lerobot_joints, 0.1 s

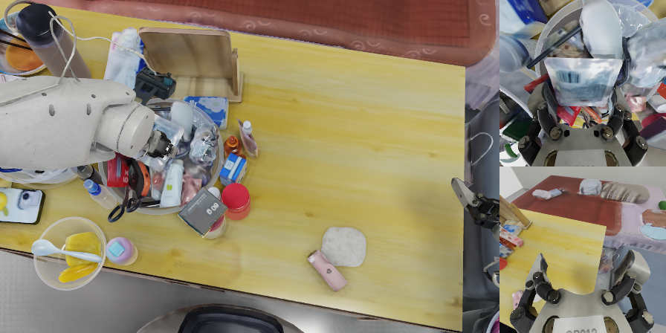R joints -107 -58 119 -127 -43 -16 48, 456 -342 237, 92 26 -29, 28 -96 1, 126. L joints -26 -61 62 -98 -46 21 -25, 464 255 93, 26 5 -96, -22 -97 -11, 105. Camera 172 2 890, 33 6 -94, 17 -98 0
{"right_j1.pos": -106.7, "right_j2.pos": -58.3, "right_j3.pos": 118.5, "right_j4.pos": -126.5, "right_j5.pos": -43.5, "right_j6.pos": -16.1, "right_j7.pos": 48.3, "right_grip.pos": 100, "left_j1.pos": -26.1, "left_j2.pos": -61.2, "left_j3.pos": 62.4, "left_j4.pos": -98.1, "left_j5.pos": -46.3, "left_j6.pos": 21.2, "left_j7.pos": -25.4, "left_grip.pos": 84}

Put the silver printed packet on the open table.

{"right_j1.pos": -106.7, "right_j2.pos": -58.3, "right_j3.pos": 118.5, "right_j4.pos": -126.5, "right_j5.pos": -43.5, "right_j6.pos": -16.1, "right_j7.pos": 48.3, "right_grip.pos": 100, "left_j1.pos": -26.1, "left_j2.pos": -61.2, "left_j3.pos": 62.4, "left_j4.pos": -98.1, "left_j5.pos": -46.3, "left_j6.pos": 21.2, "left_j7.pos": -25.4, "left_grip.pos": 82}
